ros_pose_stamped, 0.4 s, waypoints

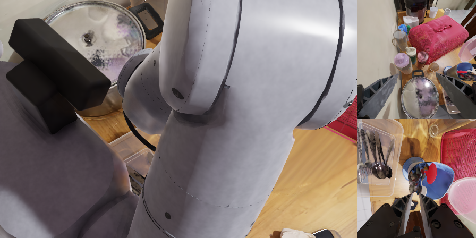R 249 -67 210, 34 -16 -93, 94 5 34, 13. L 353 293 419, 54 -17 -82, -27 -96 2, 83. Camera -38 -258 971, 33 32 -89, 70 -72 0
right_pose: {position: {x: 0.2492, y: -0.0667, z: 0.2104}, orientation: {x: 0.687, y: 0.701, z: 0.065, w: 0.179}}
right_gripper: {position: 0.0130}
left_pose: {position: {x: 0.3529, y: 0.2929, z: 0.4193}, orientation: {x: 0.946, y: -0.130, z: 0.294, w: 0.050}}
left_gripper: {position: 0.0826}

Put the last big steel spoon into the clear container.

right_pose: {position: {x: 0.2591, y: -0.0721, z: 0.1807}, orientation: {x: 0.690, y: 0.699, z: 0.062, w: 0.177}}
